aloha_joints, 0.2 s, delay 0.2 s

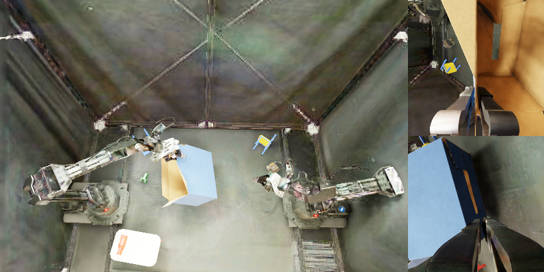R joints 7 -50 69 119 -36 -14, 78 -212 189, 43 73 -53, -23 -48 -85, 0. L joints 34 -20 33 -32 39 -46, 154 109 247, 9 -71 -70, -12 69 -71, 2. Camera -234 23 1239, 44 -1 -90, 2 -100 1
[0.600, -0.346, 0.572, -0.561, 0.677, -0.811, 0.05, 0.119, -0.878, 1.200, 2.075, -0.624, -0.252, 0.00]

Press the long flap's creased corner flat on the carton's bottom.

[0.474, -0.119, 0.189, -0.206, 0.961, -1.151, 0.00, 0.120, -0.857, 1.182, 2.072, -0.618, -0.251, 0.00]
